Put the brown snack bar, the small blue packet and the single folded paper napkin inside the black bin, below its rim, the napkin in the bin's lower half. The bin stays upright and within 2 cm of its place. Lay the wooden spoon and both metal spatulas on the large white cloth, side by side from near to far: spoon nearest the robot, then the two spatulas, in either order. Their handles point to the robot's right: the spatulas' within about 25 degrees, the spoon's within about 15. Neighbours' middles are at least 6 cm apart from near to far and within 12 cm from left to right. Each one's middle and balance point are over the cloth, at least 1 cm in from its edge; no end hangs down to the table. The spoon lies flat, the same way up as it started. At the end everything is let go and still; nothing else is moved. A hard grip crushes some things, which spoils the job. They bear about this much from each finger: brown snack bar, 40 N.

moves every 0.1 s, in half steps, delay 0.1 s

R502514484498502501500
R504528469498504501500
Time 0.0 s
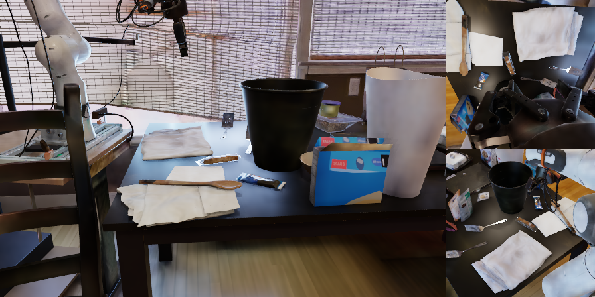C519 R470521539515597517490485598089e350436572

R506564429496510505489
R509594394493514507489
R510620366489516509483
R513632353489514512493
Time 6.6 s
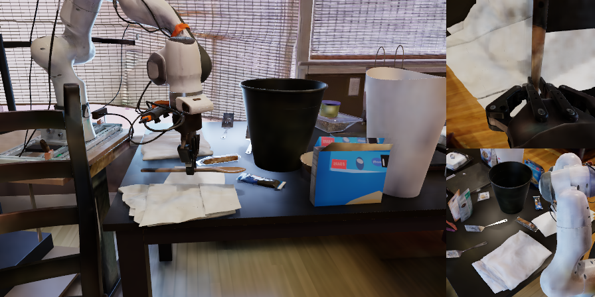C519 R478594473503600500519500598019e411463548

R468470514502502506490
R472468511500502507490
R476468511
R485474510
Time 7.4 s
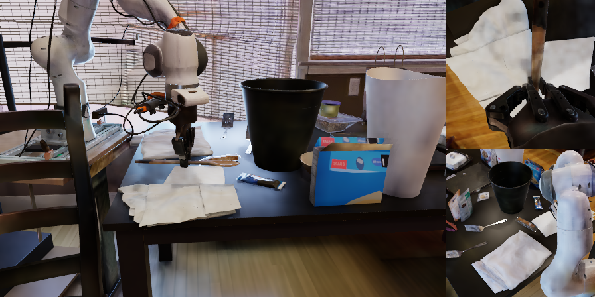C519 R473590476499600500520500598019e408459551

R502506496
R504506495
R504506495
R504504495
R504506495
R504504495
R506504494
R506504494
R506502494
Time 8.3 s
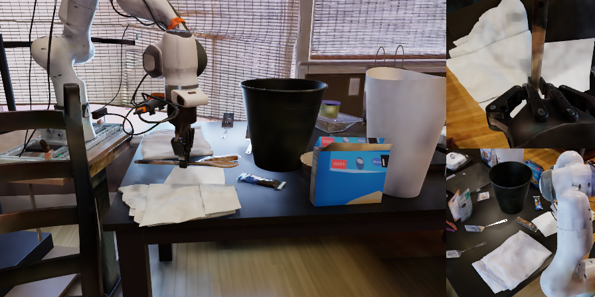C519 R473591476499600500520500598019e408460551

R506500494
R506500494
R504500495
hold
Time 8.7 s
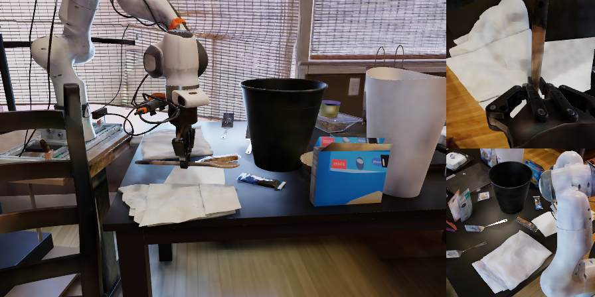C519 R474591475499600500520500598019e408460550

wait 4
R492500520501490497490
R485500539501482497490
R464500591502458499490
R445496639502438499490
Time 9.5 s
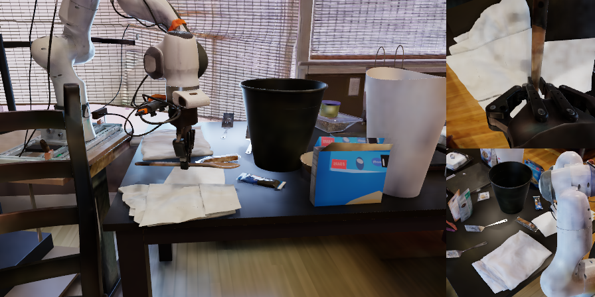C519 R473592477499600499514501599019e407458552

R430488678503424498490
R420480699503418498490
R412474706504414495490
R409472703504412495490
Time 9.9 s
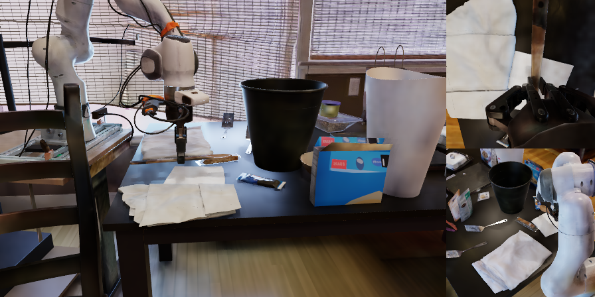C519 R466594500497600499476501597019e400451558

R406474700504412495490
R404476697504412495490
R405478694504412495490
R407478690502412496490
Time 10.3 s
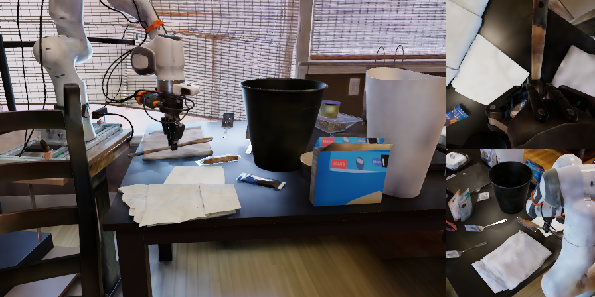C519 R456593528498600499437499578019e388443566

R408478687502414496490
R410478683503414493490
R411480682503412493490
R411482678503412493490
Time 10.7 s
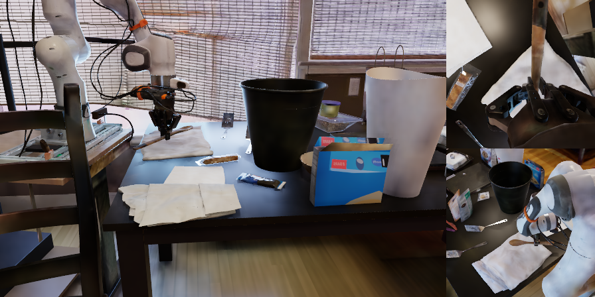C519 R447593552497600499413498549019e377438571

R419502654502422496490
R429522628502430496490
R449544579502454496490
R465562542501472497490
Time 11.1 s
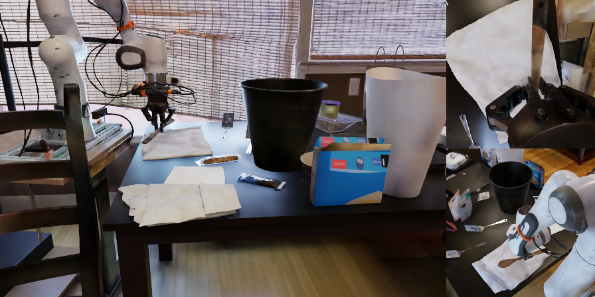C519 R436595578499600499401499511019e372437576

R478562514502486499490
R485558503500492500490
R490540499
R493522500
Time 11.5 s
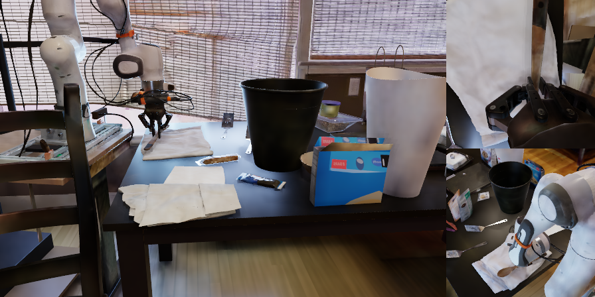C519 R434603580500600499400500506019e380439578

R498508501
hold
hold
hold
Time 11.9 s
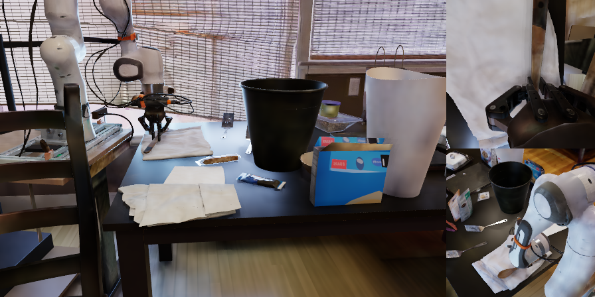C519 R434604580500600499400500506019e383440578

R497500499502498499516
R497500499502498499516
R496500501500500500516
R496500501500500500508
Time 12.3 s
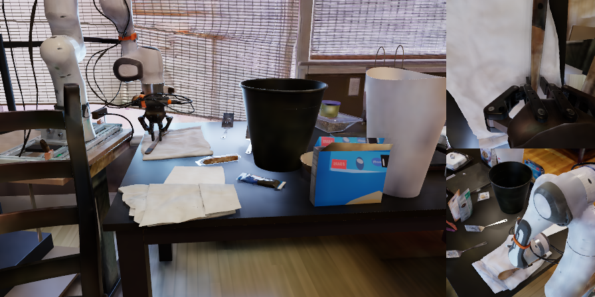C519 R434604580500600500400500505035e383440578

R494500502
R494500499
R496500501
hold
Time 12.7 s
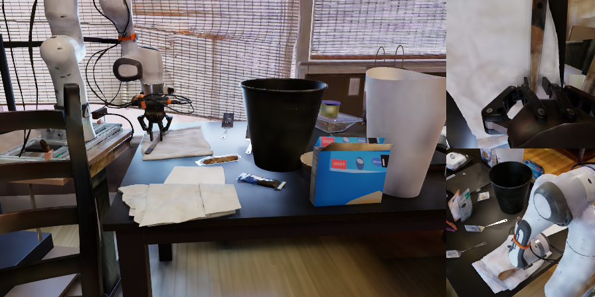C519 R434604580500600500400500505035e383440578

hold
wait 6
R500478500
R500458500
R505408504
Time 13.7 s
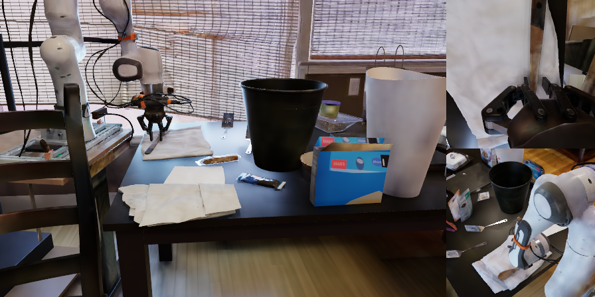C519 R434603580501600500400501505035e378439578

R507364507
R547368539
R586388566502502499500
R616432594500504500500
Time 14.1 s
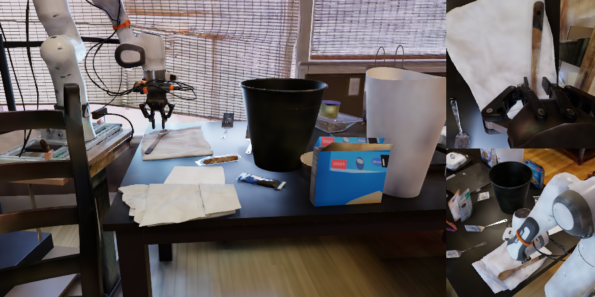C519 R440587583502600500400502505035e366436577

R632474610501506504500
R641504616501506509500
R646524617502506511500
R653532617500506512500
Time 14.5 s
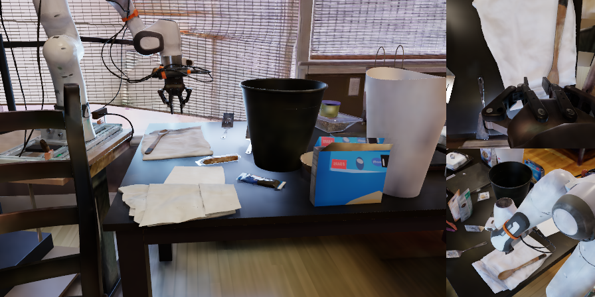C519 R459580599505600499400505507035e371437580

R656534618500506512500
R657534619500506512500
R659532618500506512500
R654534614499506510500
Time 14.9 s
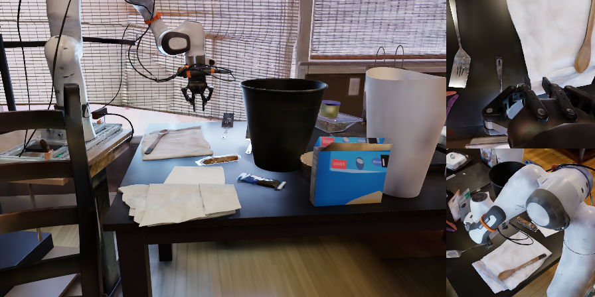C519 R477581613504600500400504509035e387442586

R649536610499506510500
R621556590499504510500
R595576569498502508500
R561578542498502508500
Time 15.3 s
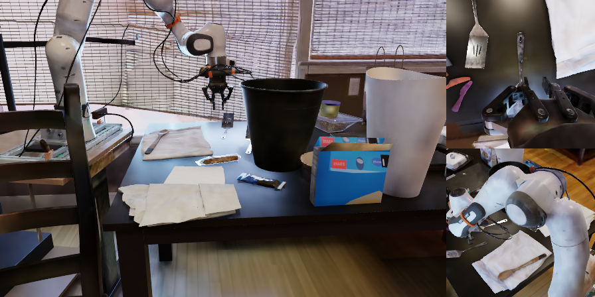C519 R498585629503600501401503512035e404452593

R534572523498502508500
R519548511499500506500
R513528508
R510514508
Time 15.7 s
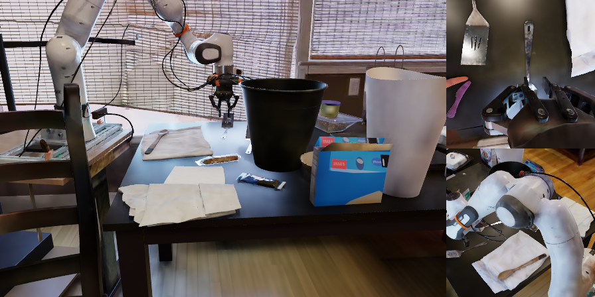C519 R502593631501600500401501513035e411458595

R509508506
R506510506
R505510504
R503512505
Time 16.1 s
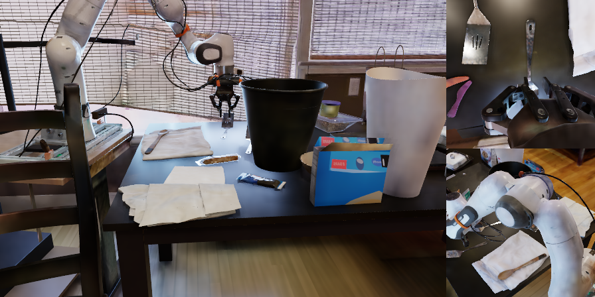C519 R502593631501600500401501512035e411459595

R502510503
R499508503
hold
hold
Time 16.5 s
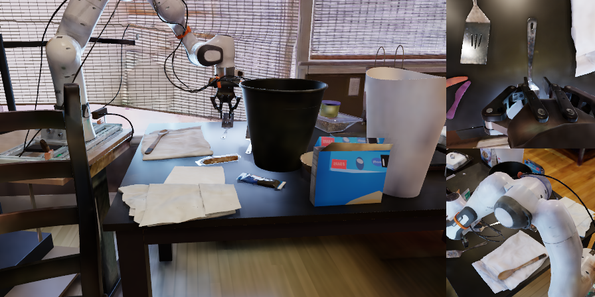C519 R503594632501600500401501512035e412460596

R497496499
R497496499
R497496499
R497496499
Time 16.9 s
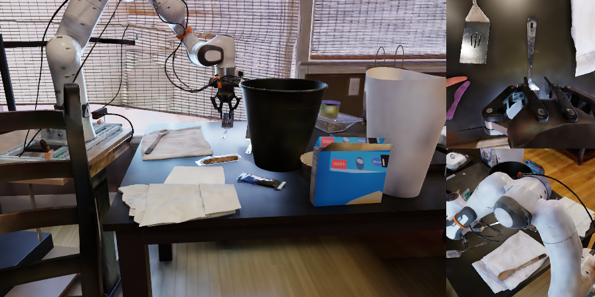C519 R503594632500600500401500512035e413461596

R499496498
R499496498
R499496498
R499498498
R500514500
R504532502
R504556502
R508578504
R512578507
R516570506
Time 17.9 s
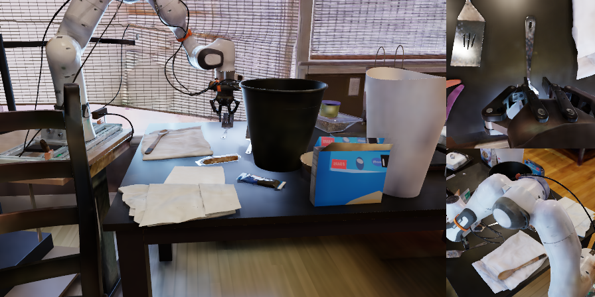C519 R501601632498600499401498512035e415463597

R517550508
R519532507
R518522505
R516518506
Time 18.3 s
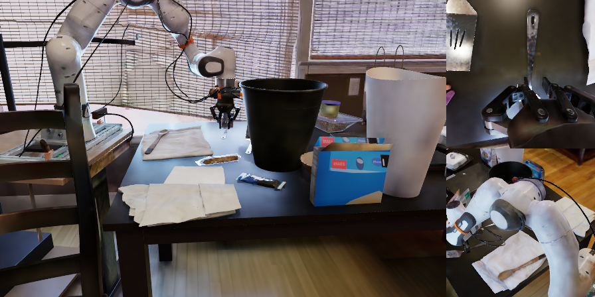C519 R502606632498600499401498512035e418467598

R515518505
R512520504
R512520504
R512522504
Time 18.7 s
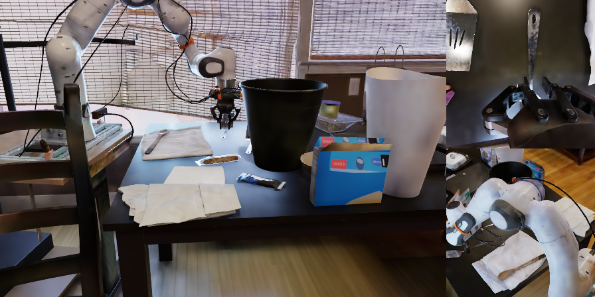C519 R502607632498600499401498512035e418467598

R514522503
R514522503
R514522503
R514522503
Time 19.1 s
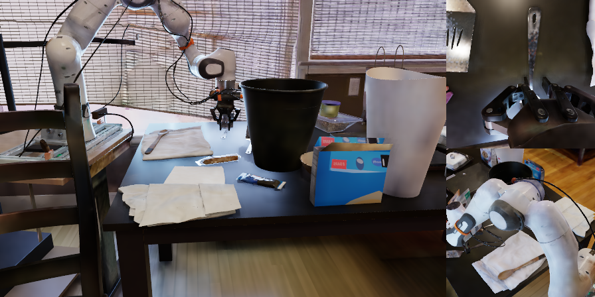C519 R502608632498600500401498512035e418468598

R514520503
R514516503
R514516503499502496466
R514516503499502496466
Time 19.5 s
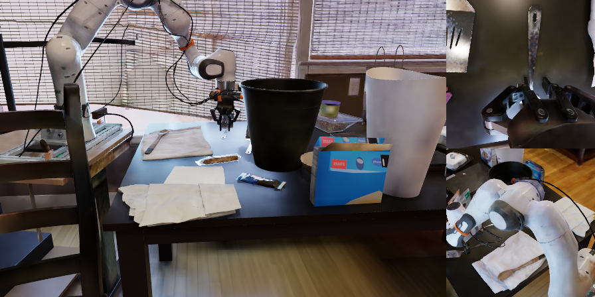C519 R502609632498600500401498512033e419468598

R511516502501500497468
R507518500501500497478
R503518498499500498488
R502518499500500500491
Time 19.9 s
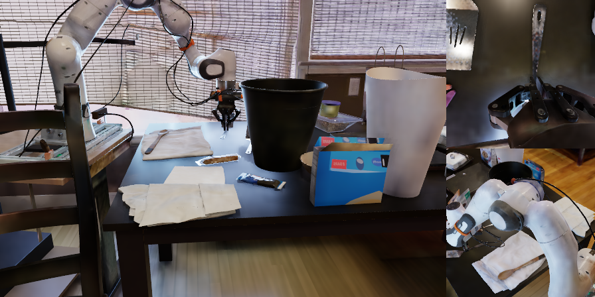C519 R503608633500600500401500512010e419468598

R501518497500500500491
R501518497500500500491
R501518497
R501518497
R501518497
R501518497
R501502497
R501484497
R498456497
R495430496
R488400493
R477376491
R469382489
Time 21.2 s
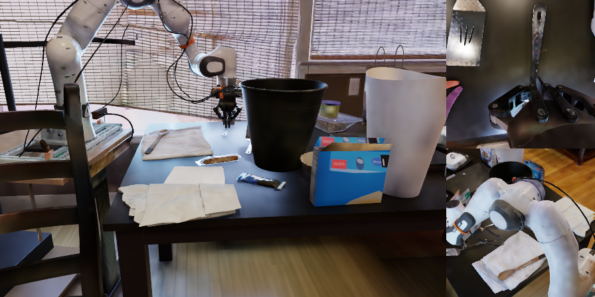C519 R506602633501600500401501512009e417466597

R463398488
R459430489
R460456490
R463470491
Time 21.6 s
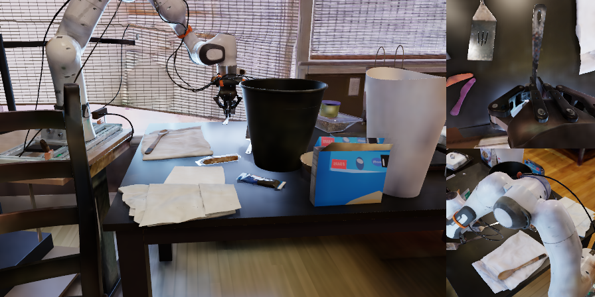C519 R505592633502600500401502512009e413461596

R466476491
R470474494
R471472495
R475472495
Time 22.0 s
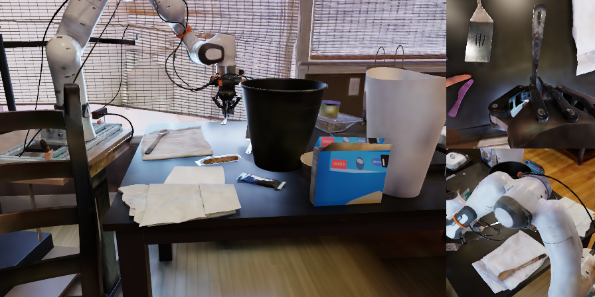C519 R504592632501600499401501512009e412459596

R480476499
R487484499
R494494502
hold
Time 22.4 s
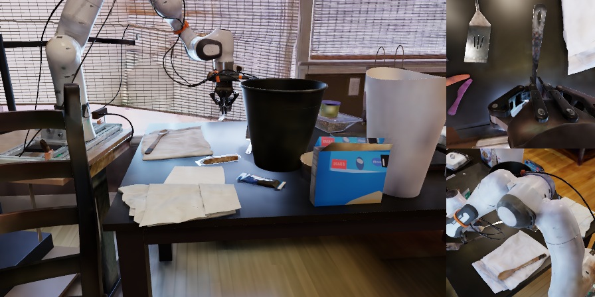C519 R501589632500600499401500512009e409457595

R502508503
R504508502
R507506503
R507506503
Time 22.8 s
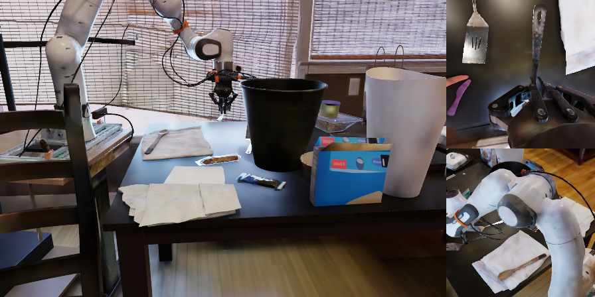C519 R500589631499600500401499512009e409457595

R507506503
R507506503
R507506503
R508504502
R509502503
R509500503
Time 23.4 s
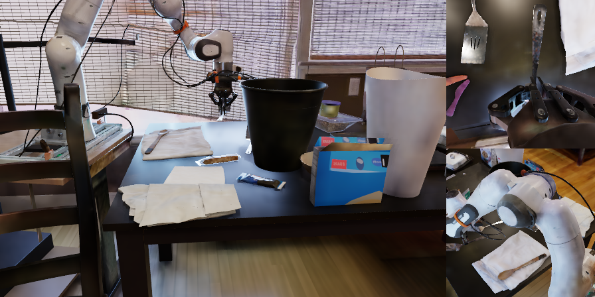C519 R500589631499600500401499512009e409457595

R509500503
R506500501
hold
hold
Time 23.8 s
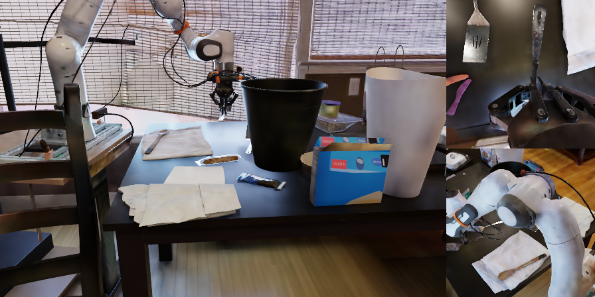C519 R501589632499600500401499512009e410457595

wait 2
R486500485
R470500469
R433500431500498500491
R397496398500496500491
R368488371
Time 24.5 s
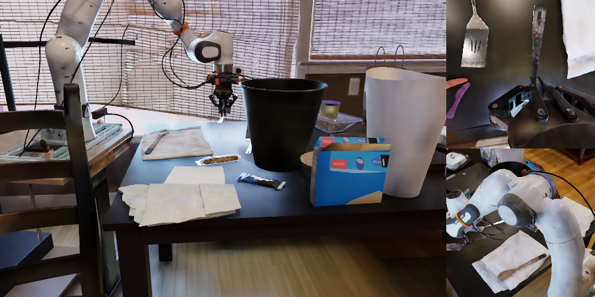C519 R498592626499600500401499511009e407455592

R349478357499494498491
R340474354499494498491
R336472356499494498491
R336474359
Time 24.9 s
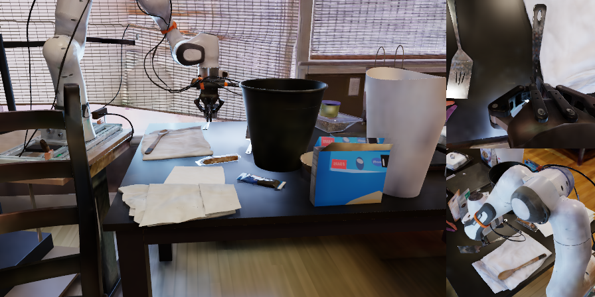C519 R480592605499600500400499508009e397447585

R337476361501494497491
R352498377501494497491
R368518393499494496491
R403542432
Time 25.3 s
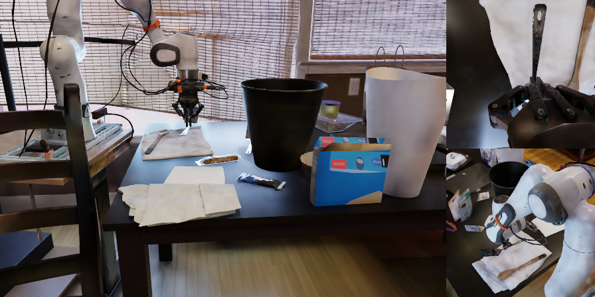C519 R461593585499600500400499506009e387441579

R435558463
R463552488
R482546498
R490532499
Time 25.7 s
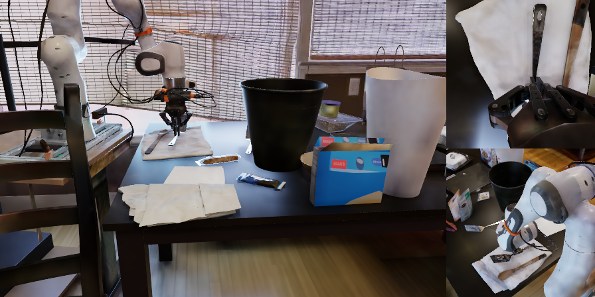C519 R454601580500600500400500505009e388442578

R492518498
R494506499
hold
R497496499
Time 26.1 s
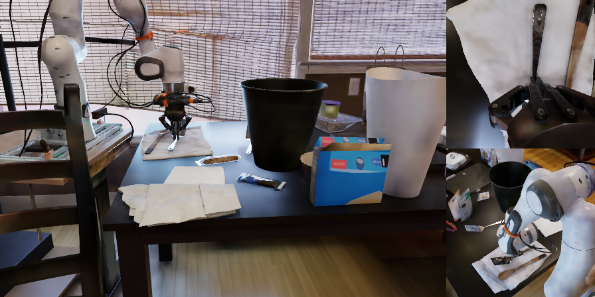C519 R453603580500600500400500505009e391443578

R497496499
R497498499500500500525
R497498499500500500525
R497498499500500500524
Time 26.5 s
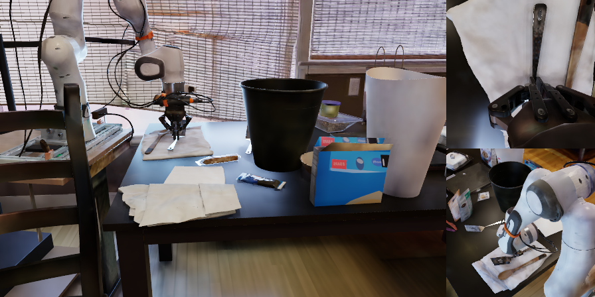C519 R454603580500600500400500505019e391443578

R497498499500500500515
R497498499500500500506
R496498501
R496498501
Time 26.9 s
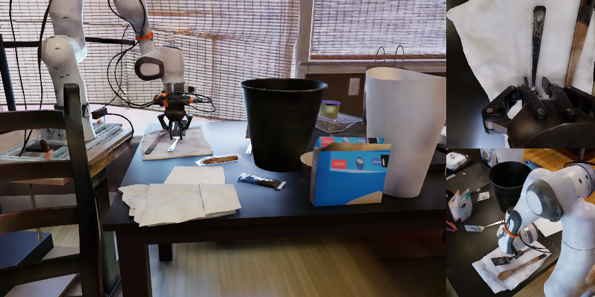C519 R454603580500600500400500505035e391443578

R496498501
R496498501
R496498501
R496498501
R497498499
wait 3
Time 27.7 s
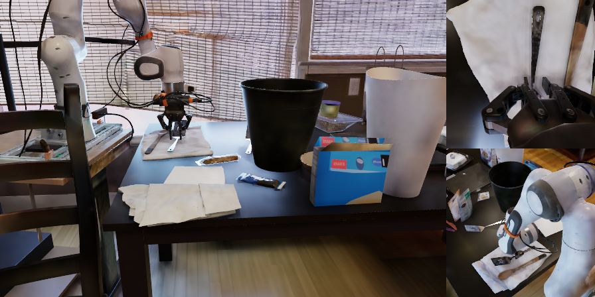C519 R453603580500600500400500505035e390442578

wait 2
R500478500
R500456500
R512406504
R524364508497502502500
R578378521492504503500
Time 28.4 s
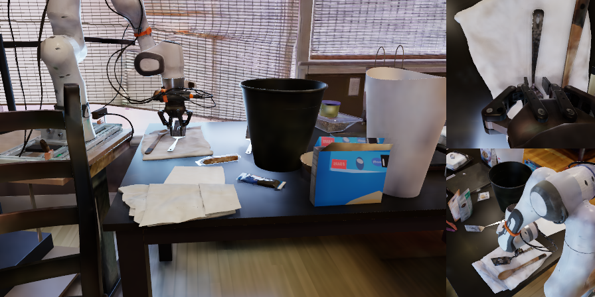C519 R455595581500600500400500504035e384440578

R628408531485506503500
R664456538479508504500
R683498542476510506500
R696526544477512508500
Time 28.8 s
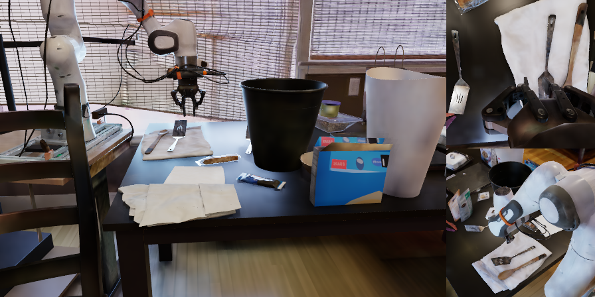C519 R473578586502600494400503506035e382440580

R705542543475512509500
R710546539475512509500
R714544539474512508500
R710552521474512508500
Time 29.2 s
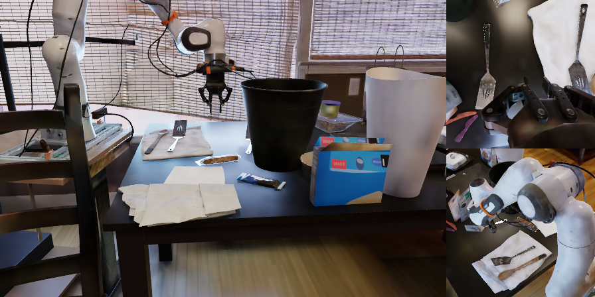C519 R500579594500599486400501509035e401450584

R705558502473514506500
R663574465477512505500
R624586433483510504500
R580582429487508502500
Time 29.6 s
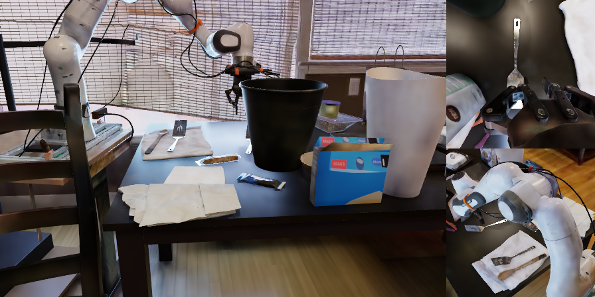C519 R523585594497598478401500513035e418464589

R550566434489504502500
R533544455492502503500
R524526475494500502500
R519518485
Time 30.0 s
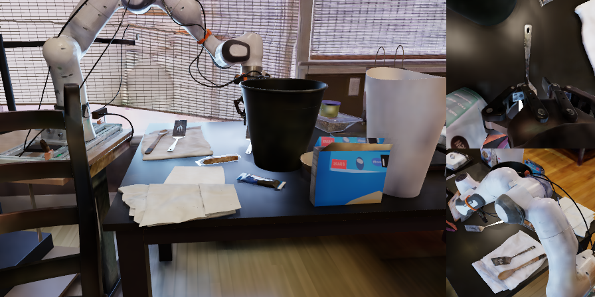C519 R527591588497597477401500515035e423471588

R514516488494500502500
R508518487494500502500
R507520488495500503500
R505520490
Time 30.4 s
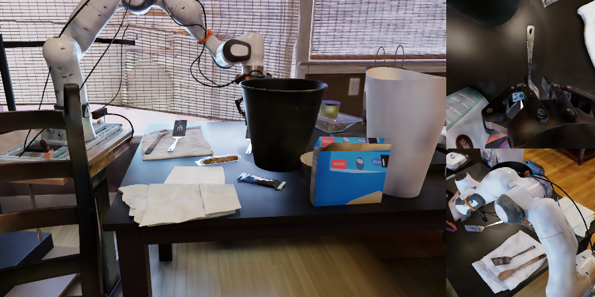C519 R528591587497597476401500514035e424473588

R504516492
R504510495
R503502498
R501496502
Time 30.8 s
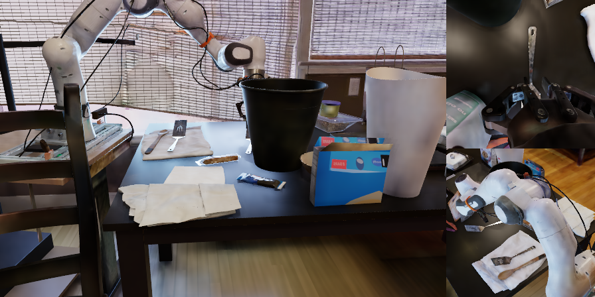C519 R529594586496597475401499514035e426475588

R499494503
R497496502
R496498501
R496498501
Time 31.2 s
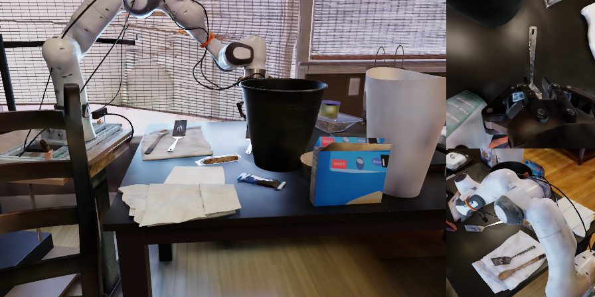C519 R529593586496597475401500515035e426475588

R494498499
R494498499
R496498501
R494498499
R493516497500502500500
R491534494
R491558489500504500500
R496578486
R504576488
